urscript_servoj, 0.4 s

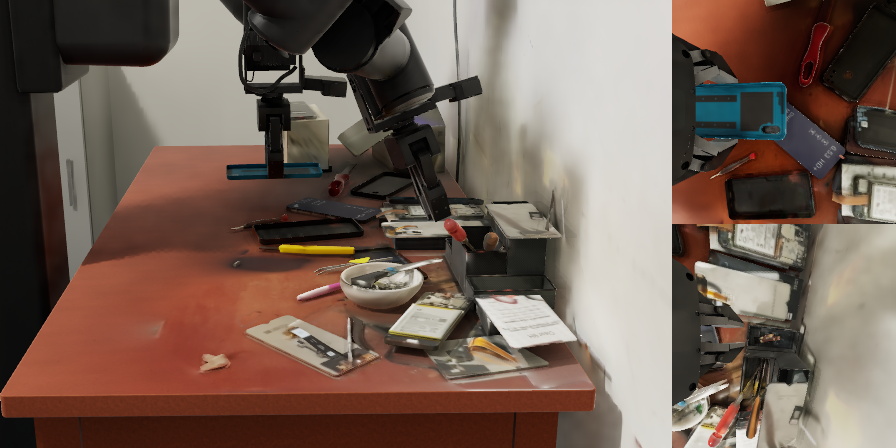R joints -48 -22 85 -87 -110 26 -77, 412 -41 78, 37 -16 -92, 14 -96 22, 23. L joints -6 70 -59 -126 116 24 65, 172 248 68, 0 1 -100, 7 -100 -1, 77. Camera 195 -1340 460, 5 95 -30, 100 -5 0
servoj([-0.8430, -0.3782, 1.4850, -1.5233, -1.9245, 0.4625, -1.3473]) # right
rq_move(200) # right
servoj([-0.1114, 1.2183, -1.0229, -2.1951, 2.0260, 0.4204, 1.1278]) # left
rq_move(71) # left

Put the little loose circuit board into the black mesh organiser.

servoj([-0.7170, -0.5591, 1.4450, -1.8029, -1.9446, 0.3348, -1.3778]) # right
rq_move(202) # right
servoj([-0.1281, 1.0158, -1.0485, -2.1868, 2.0311, 0.3355, 1.3084]) # left
rq_move(97) # left
